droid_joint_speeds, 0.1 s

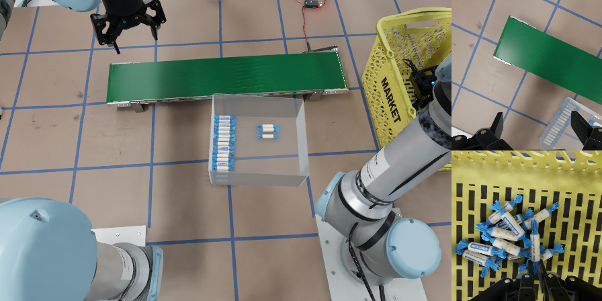R joints 45 -73 119 -137 -90 -141, 446 -630 29, 0 -1 -100, 100 9 0, 11. L joints -96 -90 -89 -91 93 -32, 477 199 342, -1 5 -100, 43 -90 -5, 89. Camera -38 20 897, 39 -2 -92, -6 -100 -1

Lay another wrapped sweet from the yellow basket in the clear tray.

[0.00, -0.04, -0.04, 0.10, 0.00, 0.00, 1.00, 0.00, 0.00, 0.00, 0.00, 0.00, 0.00, 0.00]
